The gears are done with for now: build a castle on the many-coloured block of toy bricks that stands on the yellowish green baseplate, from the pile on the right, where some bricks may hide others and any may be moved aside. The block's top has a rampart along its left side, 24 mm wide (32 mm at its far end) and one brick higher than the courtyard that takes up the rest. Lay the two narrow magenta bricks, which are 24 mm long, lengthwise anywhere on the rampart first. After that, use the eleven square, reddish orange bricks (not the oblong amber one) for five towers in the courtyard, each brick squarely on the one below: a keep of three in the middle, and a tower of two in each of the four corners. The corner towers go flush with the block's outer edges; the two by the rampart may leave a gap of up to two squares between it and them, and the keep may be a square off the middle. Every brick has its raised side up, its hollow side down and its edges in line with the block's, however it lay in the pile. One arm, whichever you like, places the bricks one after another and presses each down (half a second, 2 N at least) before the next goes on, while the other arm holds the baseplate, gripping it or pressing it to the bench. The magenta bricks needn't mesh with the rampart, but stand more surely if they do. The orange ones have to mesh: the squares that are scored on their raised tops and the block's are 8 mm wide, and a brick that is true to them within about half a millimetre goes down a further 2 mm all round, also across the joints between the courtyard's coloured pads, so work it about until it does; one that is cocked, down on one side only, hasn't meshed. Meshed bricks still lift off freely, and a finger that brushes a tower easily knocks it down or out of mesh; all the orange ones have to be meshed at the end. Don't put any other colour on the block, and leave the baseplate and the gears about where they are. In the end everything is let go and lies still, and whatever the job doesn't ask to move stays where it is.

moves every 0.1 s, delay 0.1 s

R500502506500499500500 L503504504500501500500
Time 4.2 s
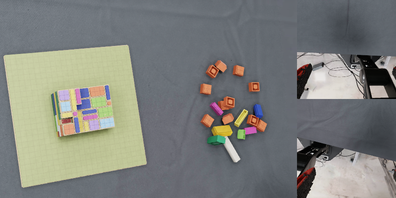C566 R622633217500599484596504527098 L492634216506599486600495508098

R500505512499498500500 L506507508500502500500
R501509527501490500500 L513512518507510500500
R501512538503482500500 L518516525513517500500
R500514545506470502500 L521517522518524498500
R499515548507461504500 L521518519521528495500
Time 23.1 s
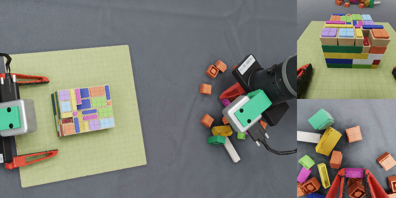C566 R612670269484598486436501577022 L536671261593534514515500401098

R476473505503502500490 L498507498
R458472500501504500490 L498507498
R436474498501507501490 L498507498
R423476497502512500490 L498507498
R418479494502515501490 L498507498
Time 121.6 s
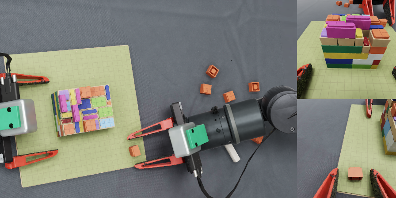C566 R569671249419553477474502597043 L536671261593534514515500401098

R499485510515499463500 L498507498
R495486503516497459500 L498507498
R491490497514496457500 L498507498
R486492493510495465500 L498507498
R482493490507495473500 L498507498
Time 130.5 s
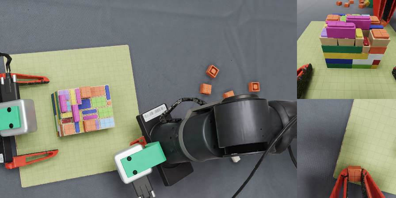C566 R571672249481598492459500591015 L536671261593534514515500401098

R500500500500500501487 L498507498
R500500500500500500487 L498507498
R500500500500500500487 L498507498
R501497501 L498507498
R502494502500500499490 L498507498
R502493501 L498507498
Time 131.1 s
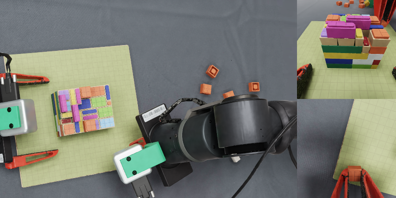C566 R571672249481598491459500591014 L536671261593534514515500401098

R501493500 L498507498
R500484506501500499490 L498507498
R498476514502500499490 L498507498
R488466525503508500490 L498507498
R478461530503516501490 L498507498
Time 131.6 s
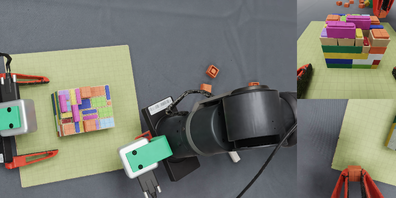C566 R570665252481598492462500592014 L536671261593534514515500401098

R470472529501516502490 L498507498
R467484525499514501490 L498507498
R471500512498508500490 L498507498
R474509503 L498506498
R482509500 L498507498
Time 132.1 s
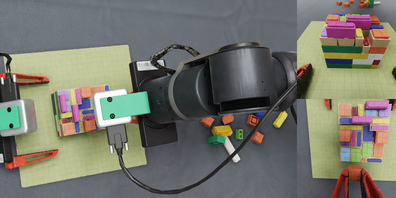C566 R559657263480598497483499599014 L536671261593534514515500401098

R488507500 L498507498
R492504502 L498507498
R494504502 L498507498
R496503500 L498506498
R496503500 L498507498
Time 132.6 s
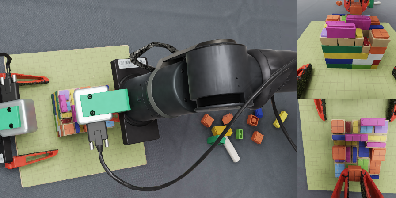C566 R555660264480598497484500599014 L536671261593534514515500401098

R497502500 L498507498
R497502500 L498507498
R497501500 L498507498
R498500500 L498506498
R498500499 L498507498
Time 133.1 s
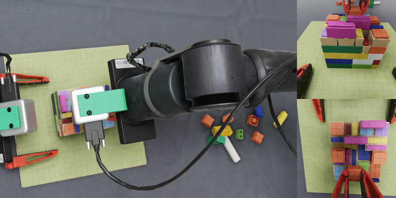C566 R554660264480598497484500599014 L536671261593534514515500401098

L498507498
L498506498
L498507498
L498507498
L498507498
L498507498
L498507498
L498507498
L498506498
L498506498
R500501501 L498507498
R500502501 L498507498
R500503502 L498507498
R499503502 L498507498
R499502501 L498507498
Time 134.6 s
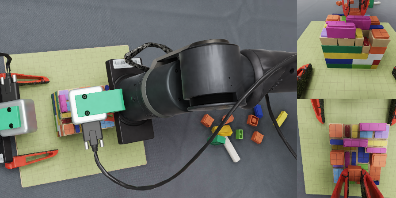C566 R553661264480598497483500599014 L536671261593534514515500401098

R500501500 L498507498
R500501501 L498507498
R499501502 L498507498
R499501502 L498507498
R499501502 L498507498
R499501502 L498507498
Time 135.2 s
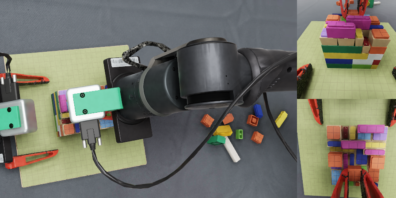C566 R553662264480598497483500599014 L536671261593534514515500401098

R499501501 L498507498
R499502501 L498507498
R500503501 L498506498
R501505500 L498507498
R502506500 L498507498
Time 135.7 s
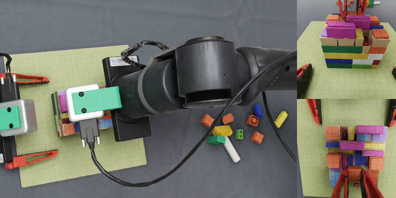C566 R553662265480598496483500599014 L536671261593534514515500401098

R502506500 L498507498
R502506500 L498507498
R501506500 L498507498
R501506500 L498507498
R502506500 L498507498
R502506500 L498507498
R501505500 L498507498
R501505500 L498507498
R501506500 L498507498
R501506500 L498506498
R502505500 L498507498
R502506500 L498507498
R501505500 L498507498
R500501500 L498507498
R500497501 L498507498
R501498501500500500517 L498507498
R501499501500500500517 L498507498
R501499500500501500513 L498507498
L498507498
L498507498
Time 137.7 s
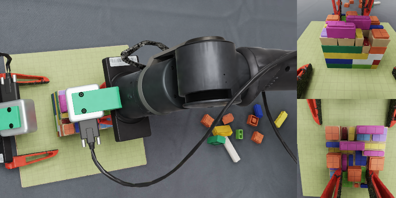C566 R553662265480598496483500599030 L536671261593534514515500401098

L498507498
L498506498
R501498501 L498507498
R501496501 L498507498
R501491503 L498507498
R501488504501500500500 L498507498
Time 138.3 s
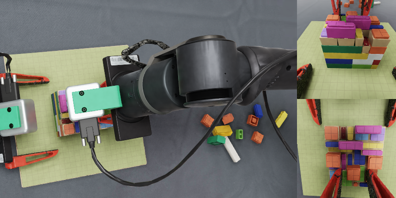C566 R553661265480598496483500599030 L536671261593534514515500401098

R509486504 L498507498
R518485501501499500500 L498507498
R540491504500499500500 L498507498
R556497506499498500500 L498506498
R571504508499498499500 L498507498
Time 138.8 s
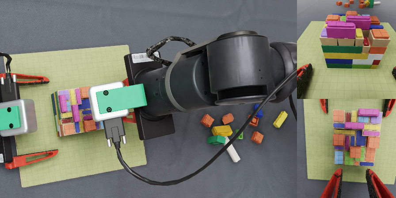C566 R561656265479598496479499598030 L536671261593534514515500401098

R576506509499496499500 L498507498
R579507508499496499500 L498507498
R579507509499498499500 L498507498
R577509506499499499500 L498507498
R575510505500499499500 L498507498
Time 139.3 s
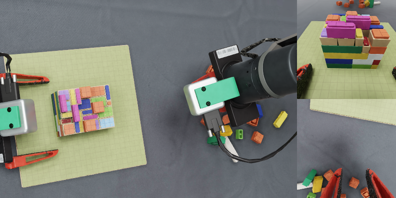C566 R594658270479598493467500595030 L536671261593534514515500401098

R563513503499500498500 L498507498
R551515502498502498500 L498506498
R526514502499501499500 L498507498
R509513503501501500500 L498507498
R501508502 L498507498
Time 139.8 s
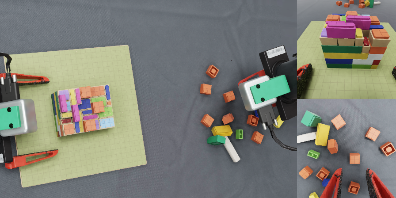C566 R617663273481598492467501594030 L536671261593534514515500401098

R500504500 L498507498
L498506498
L498506498
L498507498
L498507498
L498507498
L498507498
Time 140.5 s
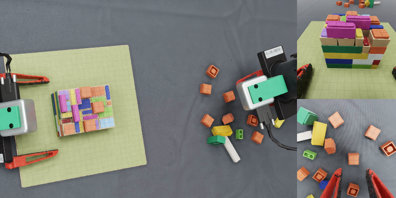C566 R617665273481598493467500594030 L536671261593534514515500401098

L498507498
L498507498
L498507498
L498507498
L498506498
R498508497499499500500 L498507498
R495515495499498500500 L498507498
R494516495 L498507498
R494514496499498500500 L498506498
R497509499 L498507498
R499506500501500500500 L498507498
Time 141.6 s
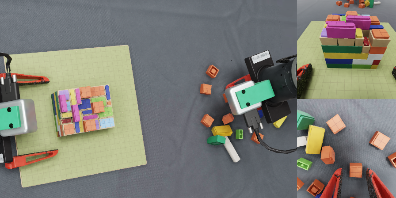C566 R615671272481598492464501593030 L536671261593534514515500401098

R499503501 L498507498
R499503500 L498507498
L498507498
L498507498
R500500500500500500470 L498507498
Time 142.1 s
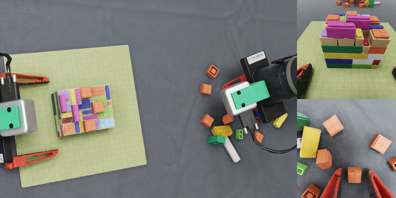C566 R615672272481598493463500593030 L536671261593534514515500401098

R501500500500500500470 L498507498
R501500500500500500484 L498507498
R500500500500500500487 L498506498
R501500500500500500487 L498507498
R500500500500500500487 L498507498
R501497501 L498507498
R502494502 L498506498
R501493500 L498507498
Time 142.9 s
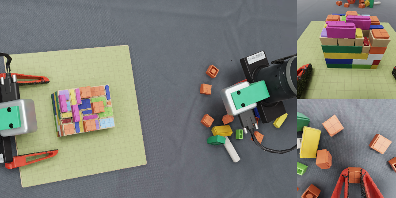C566 R614672272481598493463500593014 L536671261593534514515500401098

R500492499 L498507498
R501495499 L498507498
R502497499 L498507498
R502498499 L498507498
R502498499 L498507498
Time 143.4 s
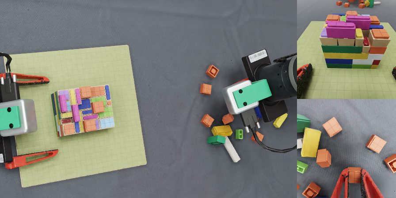C566 R614671273481598493463499593014 L536671261593534514515500401098

R502498499 L498507498
R502498499 L498507498
R501499499 L498507498
L498507498
L498507498
L498507498
L498507498
L498507498
L498507498
R498490502 L498507498
R496481504 L498507498
R477477499502501500490 L498507498
R458478492503502500490 L498507498
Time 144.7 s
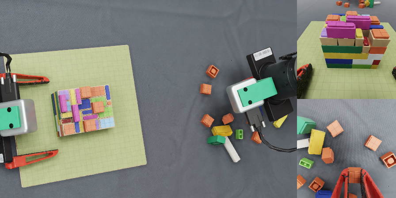C566 R613666272481598493465500594014 L536671261593534514515500401098

R437481484502503501490 L498507498
R424483480500505502490 L498507498
R418487477499505502490 L498507498
R418489477500505501490 L498506498
R426496479500502501490 L498507498
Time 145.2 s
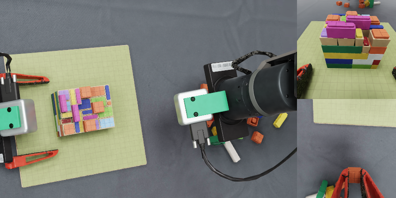C566 R585658263481598496482501598014 L536671261593534514515500401098

R434501481500499501490 L498507498
R452505488 L498507498
R464508493 L498507498
R478507500 L498507498
R485505503501499502490 L498506498
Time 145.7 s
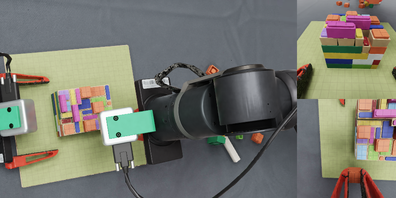C566 R561658258480598496484500599014 L536671261593534514515500401098

R490504503 L498507498
R493505501 L498507498
R494505500 L498507498
R494504500 L498507498
R495503500 L498507498
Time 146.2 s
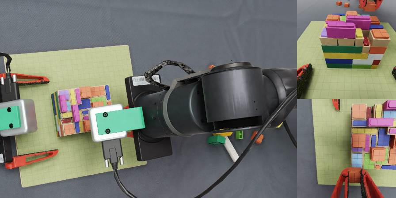C566 R559660259480598497484500599014 L536671261593534514515500401098

R495503500 L498507498
R495502500 L498507498
R495501499 L498507498
R496501499 L498507498
R496501499 L498507498
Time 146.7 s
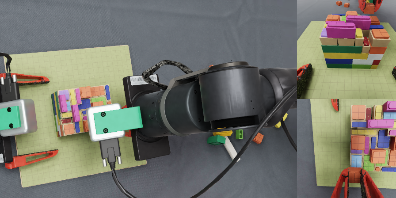C566 R559661259479598497484500599014 L536671261593534514515500401098

R497501499 L498506498
L498507498
L498507498
L498507498
L498506498
L498506498
L498507498
L498507498
L498507498
R500501501 L498507498
R499502500 L498507498
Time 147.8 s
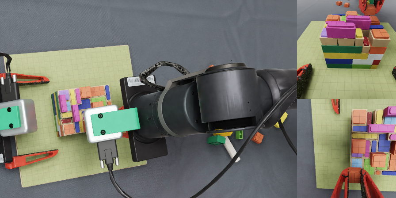C566 R558661259479598497483499599014 L536671261593534514515500401098

R499502500 L498507498
R498501501 L498507498
R499501501 L498507498
R500501500 L498507498
R500501501 L498507498
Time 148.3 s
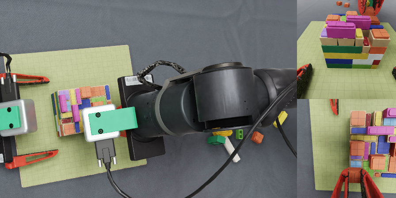C566 R557661259479598497483499599014 L536671261593534514515500401098

R499501501 L498507498
R499501501 L498507498
R499501502 L498507498
R499502502 L498507498
R499502501 L498507498
R499502501 L498507498
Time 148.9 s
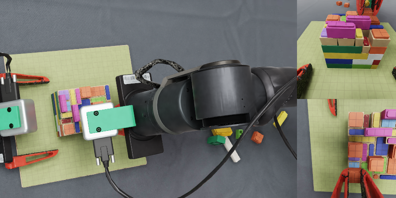C566 R557662259479598497483499599014 L536671261593534514515500401098

R500503501 L498506498
R501505501 L498506498
R502506500 L498507498
R502506500 L498507498
R502506500 L498507498
R502506500 L498507498
R502506500 L498507498
R501506500 L498507498
R501506500 L498507498
R501506500 L498507498
R501506500 L498507498
R501506500 L498507498
R502506500 L498507498
R502506500 L498506498
R502506500 L498507498
R501506500 L498507498
R501502500 L498507498
R500498501 L498507498
R500498501499501500517 L498507498
R501498501500501500517 L498506498
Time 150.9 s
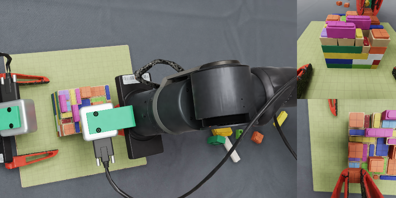C566 R557662259479598497482499598015 L536671261593534514515500401098

R501499501500501499513 L498507498
L498507498
L498507498
L498507498
L498507498
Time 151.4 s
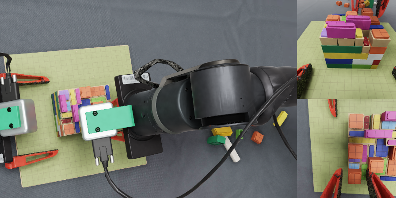C566 R557662259479598497483500599030 L536671261593534514515500401098

R502497501 L498506498
R502495502501500500500 L498506498
R502491503 L498507498
R502487502 L498507498
R514487499 L498507498
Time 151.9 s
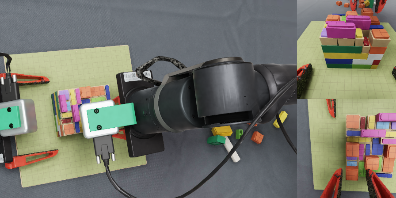C566 R556659260479598497483499599030 L536671261593534514515500401098

R526488496499501500500 L498507498
R549497493498508499500 L498507498
R566503492499514499500 L498507498
R579506492499520499500 L498506498
R583508492499525499500 L498507498
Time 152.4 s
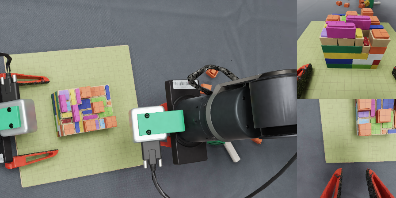C566 R574656257479598498494500600030 L536671261593534514515500401098

R585508493499529499500 L498507498
R585508491499530499500 L498507498
R585508491499526498500 L498507498
R584508490499522498500 L498507498
R572511491499515499500 L498507498
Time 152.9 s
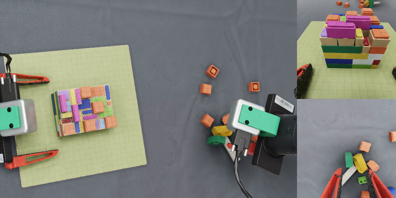C566 R611659254480598506537502593030 L536671261593534514515500401098

R560514491499509498500 L498507498
R535515498500505499500 L498507498
R514513504501502500500 L498507498
R503508504 L498507498
R500504500 L498507498
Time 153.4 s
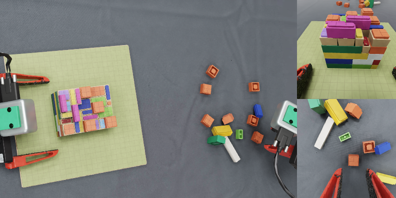C566 R630665254481598509547501588030 L536671261593534514515500401098

R499501499 L498507498
L498507498
L498507498
L498507498
L498506498
L498507498
L498507498
L498507498
L498507498
L498506498
L498507498
R498507498 L498507498
R497514496499501500500 L498506498
R496516497 L498507498
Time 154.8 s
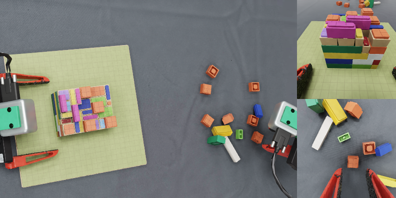C566 R630667253481598510546500589030 L536671261593534514515500401098

R496514501500501499500 L498507498
R497510502 L498507498
R497506501 L498507498
R499504502 L498507498
R499502502501500501500 L498507498
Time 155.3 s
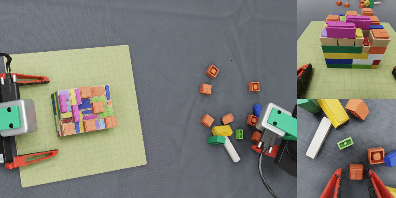C566 R629672254482598510547500588030 L536671261593534514515500401098

R499501502 L498507498
L498507498
R501500501500500500470 L498507498
R501500501500500500470 L498507498
R501500500500501499484 L498507498
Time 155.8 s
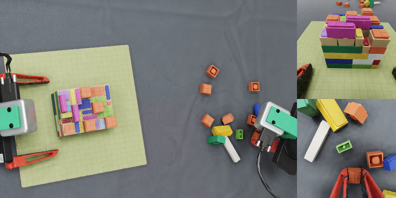C566 R628672254481598510546500589015 L536671261593534514515500401098

R501500500500501499487 L498506498
R500500500500500500487 L498506498
R500500500499500500487 L498507498
R501498500 L498507498
R501495501500501500490 L498507498
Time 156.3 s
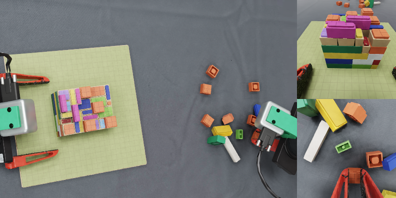C566 R628672254481598510547500588014 L536671261593534514515500401098

R501494500 L498507498
R502494499499500499490 L498507498
R502496498 L498507498
R502497500 L498507498
R501498500 L498506498
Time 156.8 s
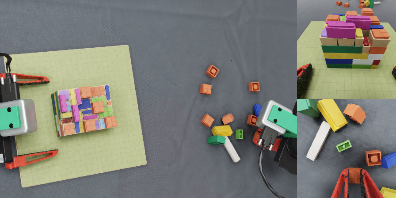C566 R628671254481598509547500588014 L536671261593534514515500401098

R501499499 L498507498
L498507498
L498507498
R502499500 L498507498
L498507498
L498506498
L498507498
L498507498
L498507498
L498507498
R499491504501501500490 L498507498
R498482508 L498507498
R481478512502498500490 L498507498
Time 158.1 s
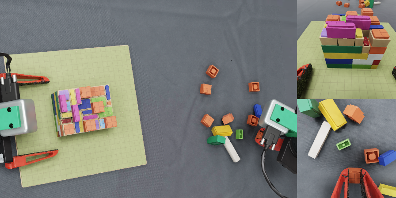C566 R628668255482598509547500588014 L536671261593534514515500401098

R466479514502496500490 L498507498
R444481516502488501490 L498507498
R432483517502482501490 L498507498
R424485516501477502490 L498507498
R423487516500474502490 L498507498
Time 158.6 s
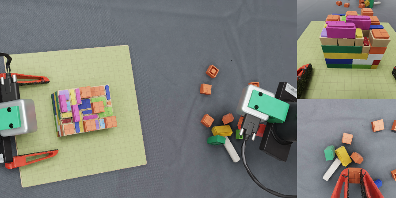C566 R610659260482598508533498594014 L536671261593534514515500401098

R424490516500474502490 L498506498
R423492515500473502490 L498507498
R424495513500477501490 L498507498
R426497511499481501490 L498507498
R437502506499487501490 L498506498
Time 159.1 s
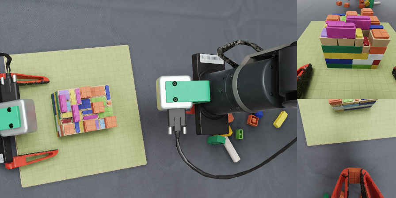C566 R577656267479598499493500600014 L536671261593534514515500401098

R448505503499492501490 L498507498
R463507501499495501490 L498507498
R474508501 L498507498
R482507501500499501490 L498507498
R486505501501500501490 L498507498
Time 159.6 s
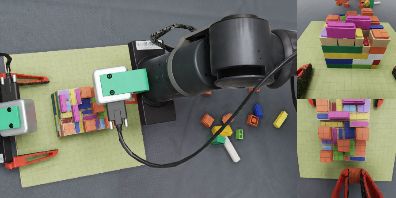C566 R559658270479598496483501599014 L536671261593534514515500401098

R490505501 L498507498
R493505501 L498507498
R494505500 L498506498
R495504501 L498507498
R495503500 L498507498
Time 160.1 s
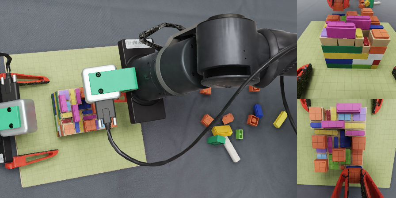C566 R557660270479598496484500599014 L536671261593534514515500401098

R495502500 L498507498
R495502499 L498506498
R496502499 L498507498
R496501499 L498507498
R496501500 L498507498
R496501500 L498507498
R497501500 L498507498
L498507498
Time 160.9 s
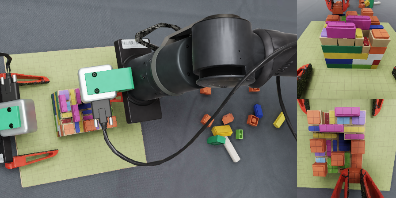C566 R556660270479598496484500599014 L536671261593534514515500401098

L498507498
L498507498
L498507498
L498507498
L498506498
L498507498
R499501500 L498507498
R498502501 L498507498
R498502500 L498507498
L498507498
R499501500 L498507498
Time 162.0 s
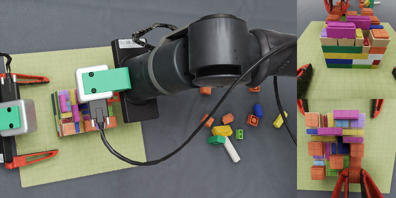C566 R555661271479598497483500599014 L536671261593534514515500401098

R499501501 L498507498
R498501501 L498506498
R499501501 L498506498
R499501501 L498507498
R498501501 L498507498
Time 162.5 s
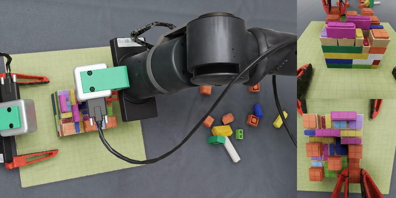C566 R555661271479598497484500599014 L536671261593534514515500401098

R499502500 L498506498
R499503500 L498507498
R500504500 L498507498
R501506500 L498506498
R501506500 L498506498
R501505500 L498507498
